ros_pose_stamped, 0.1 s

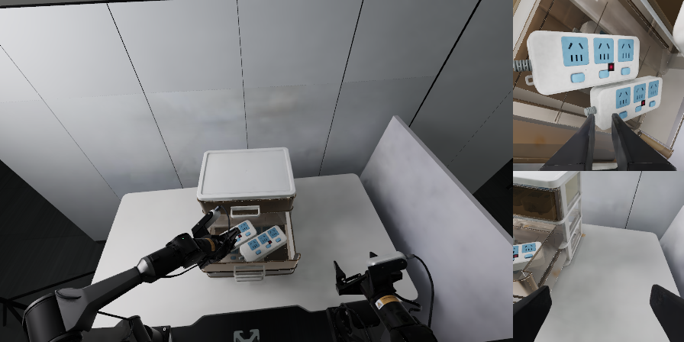R 108 -304 267, 88 5 -46, 11 -99 9, 100. L 217 46 195, 37 -40 -84, 38 -76 53, 16. Camera -118 -29 920, 67 -4 -74, -9 -100 -3
right_pose: {position: {x: 0.1079, y: -0.3044, z: 0.2669}, orientation: {x: 0.852, y: 0.070, z: 0.518, w: 0.012}}
right_gripper: {position: 0.0998}
left_pose: {position: {x: 0.2168, y: 0.0456, z: 0.1951}, orientation: {x: 0.928, y: 0.241, z: 0.135, w: 0.249}}
left_gripper: {position: 0.0160}

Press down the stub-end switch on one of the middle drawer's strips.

right_pose: {position: {x: 0.1079, y: -0.3045, z: 0.2671}, orientation: {x: 0.852, y: 0.070, z: 0.518, w: 0.012}}
left_pose: {position: {x: 0.2382, y: 0.0500, z: 0.1811}, orientation: {x: 0.959, y: 0.183, z: 0.186, w: 0.109}}
left_gripper: {position: 0.0149}
